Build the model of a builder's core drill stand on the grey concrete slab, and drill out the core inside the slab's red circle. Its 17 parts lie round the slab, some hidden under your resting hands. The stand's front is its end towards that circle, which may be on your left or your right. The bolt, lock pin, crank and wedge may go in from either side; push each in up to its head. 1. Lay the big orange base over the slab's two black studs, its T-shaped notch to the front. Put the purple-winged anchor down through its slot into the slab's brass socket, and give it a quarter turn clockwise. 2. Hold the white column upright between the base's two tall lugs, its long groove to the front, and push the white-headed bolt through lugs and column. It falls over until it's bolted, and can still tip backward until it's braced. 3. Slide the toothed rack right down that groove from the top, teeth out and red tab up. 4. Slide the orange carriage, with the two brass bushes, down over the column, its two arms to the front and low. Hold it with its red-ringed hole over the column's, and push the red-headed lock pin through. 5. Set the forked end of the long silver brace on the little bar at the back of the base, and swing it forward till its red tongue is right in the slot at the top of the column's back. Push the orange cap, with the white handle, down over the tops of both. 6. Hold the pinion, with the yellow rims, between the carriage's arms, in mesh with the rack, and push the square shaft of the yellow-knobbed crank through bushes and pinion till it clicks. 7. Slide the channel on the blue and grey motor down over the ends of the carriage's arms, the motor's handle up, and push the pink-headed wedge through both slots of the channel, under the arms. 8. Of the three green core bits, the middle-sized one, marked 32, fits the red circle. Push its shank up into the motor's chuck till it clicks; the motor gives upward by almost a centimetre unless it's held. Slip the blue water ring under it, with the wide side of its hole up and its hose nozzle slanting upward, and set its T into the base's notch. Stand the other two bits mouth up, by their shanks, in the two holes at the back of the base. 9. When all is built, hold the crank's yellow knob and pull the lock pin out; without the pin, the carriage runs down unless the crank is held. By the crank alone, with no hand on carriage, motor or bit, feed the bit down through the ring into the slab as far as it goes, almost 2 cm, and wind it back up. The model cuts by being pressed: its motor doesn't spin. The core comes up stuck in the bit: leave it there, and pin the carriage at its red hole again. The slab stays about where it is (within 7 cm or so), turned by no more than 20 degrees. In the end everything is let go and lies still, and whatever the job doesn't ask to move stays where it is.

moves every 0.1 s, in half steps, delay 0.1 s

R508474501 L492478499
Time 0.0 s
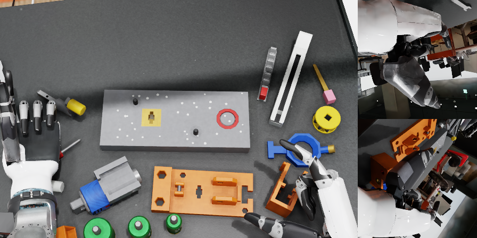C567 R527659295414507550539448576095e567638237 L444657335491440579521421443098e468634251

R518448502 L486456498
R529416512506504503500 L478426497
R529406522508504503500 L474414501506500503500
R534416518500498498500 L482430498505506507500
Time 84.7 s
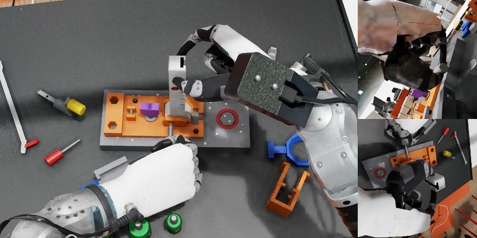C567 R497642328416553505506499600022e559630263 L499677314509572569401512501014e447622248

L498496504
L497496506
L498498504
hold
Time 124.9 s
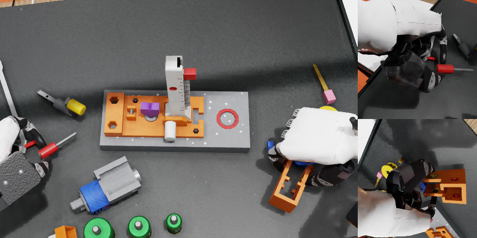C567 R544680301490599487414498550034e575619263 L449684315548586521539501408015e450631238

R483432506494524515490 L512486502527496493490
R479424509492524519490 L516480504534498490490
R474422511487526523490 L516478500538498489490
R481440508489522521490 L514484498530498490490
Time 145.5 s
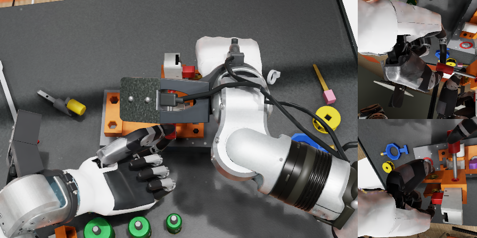C567 R505659328487599504506497600034e547616277 L503654311582490556489401498013e470636249

L502490502
L502492500
L502492500
L502490498506496499492
L503488494508494503492
L502488496506494501492
L498490500
L500492500
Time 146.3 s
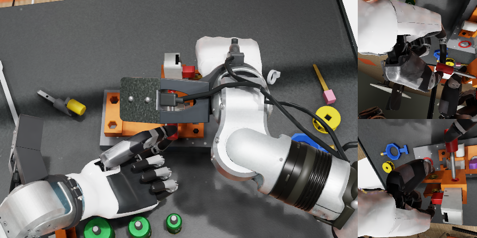C567 R505659328487599504506497600034e547616277 L503654311581489558491401494013e472637247

L502494498
L502494498
L502492498
L502492498
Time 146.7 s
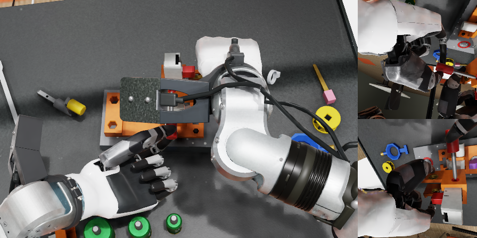C567 R505659328487599504506497600034e547616277 L503654311581490558491401494013e472637247

L502490498
L502490498
L502490498
L502490500
L500488500
L502490500
L501490504
L501490506500500498492
L501490506
L501490506
L501488506
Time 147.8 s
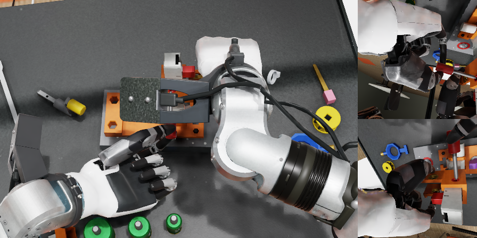C567 R505659328487599504506497600034e547616277 L503654312581491558492400495013e471637247

L501488506e483500494
L501490506e479500491
L503490506
L505488511
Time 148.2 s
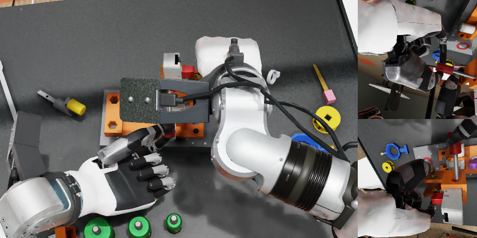C567 R505659328487599504505497600034e547616277 L502654312581491558492400495013e469637247

L503490510
L500492512
L500492514
L500494514
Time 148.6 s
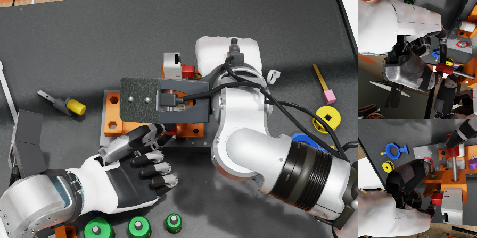C567 R505659328487599504505497600034e547616277 L503654313581489558489401496013e469637247

L498494516
L498496516
L498496514503498506492
L498498514503498506492
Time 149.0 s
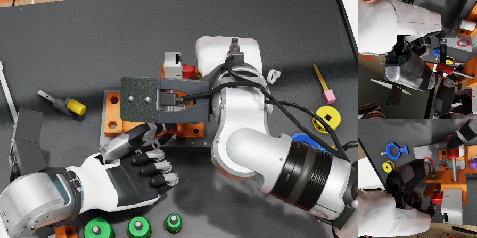C567 R505659328487599504505497600034e547616277 L503654313580488558488401497013e468636248

L497498512505498507492e494496503
L499498510505500507492
L498498512505500507492
L499500510503500506492
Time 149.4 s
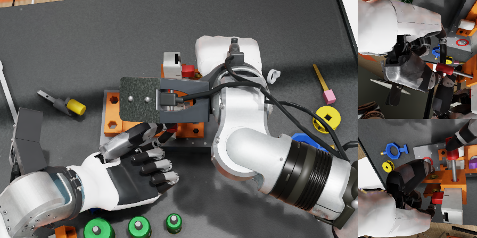C567 R505659328487599504506497600034e547616277 L503654314580488559488401496013e468636248

L497502506503500506492
R502504498 L497504506501500508492
R502504498 L497504506501500508492
R500504498 L497506506501500508492
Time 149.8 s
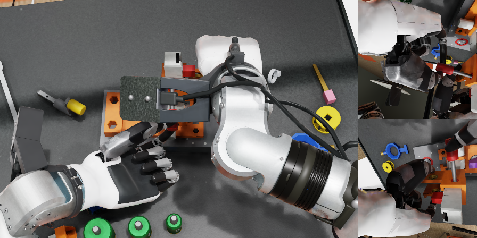C567 R505659328487599504506497600034e547616277 L503653314581488558489401496013e468636248

R500504498 L496506503499498506492
R500504498 L496506503
L496504501
L496504501
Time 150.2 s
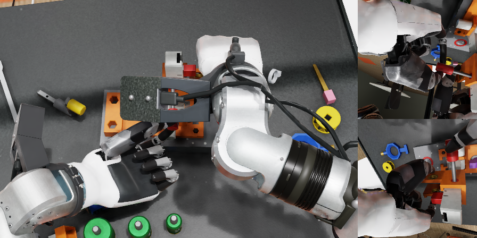C567 R505659328487599504506497600034e548616277 L503654314581490558491401495013e468636248

L498504502
L498504502
L498504500
L498504500
